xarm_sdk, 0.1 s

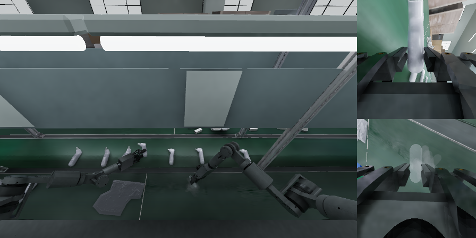R 441 -106 99, -4 39 -92, 46 -81 -36, 24. L 665 276 89, 72 -57 -38, 27 -27 92, 33. Base. Camera 102 1 936, 76 0 -65, 0 -100 0
right.set_servo_cartesian([441.4, -105.8, 98.8, -158.7, -8.5, 26.1])
right.set_gripper_position(273)
left.set_servo_cartesian([664.7, 276.4, 89.2, 112.3, -2.2, 50.7])
left.set_gripper_position(379)
base.move(0.0, 0.0, 0.0)

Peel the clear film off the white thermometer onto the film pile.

right.set_servo_cartesian([445.7, -115.4, 95.5, -160.6, -8.2, 27.1])
right.set_gripper_position(197)
left.set_servo_cartesian([664.5, 276.4, 89.3, 112.3, -2.2, 50.7])
left.set_gripper_position(0)
base.move(-0.1, 0.0, 0.0)
